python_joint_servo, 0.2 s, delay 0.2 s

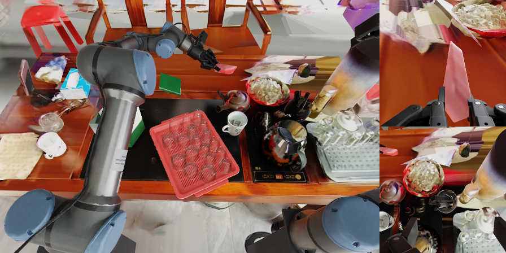R joints -73 -55 -111 -76 82 15, 380 -444 422, 48 1 -88, -1 -100 -1, 87. L joints -100 -155 -49 -73 31 95, 748 -119 40, -22 -83 -51, -97 23 3, 23. Camera -113 -4 753, 57 2 -82, 3 -100 -1
right.servo_j([-1.268, -0.955, -1.942, -1.327, 1.437, 0.268])
right.gripper.move(0.087)
left.servo_j([-1.746, -2.704, -0.861, -1.269, 0.536, 1.664])
left.gripper.move(0.023)

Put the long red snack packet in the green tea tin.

left.servo_j([-1.725, -2.502, -0.928, -1.436, 0.628, 1.524])
left.gripper.move(0.000)
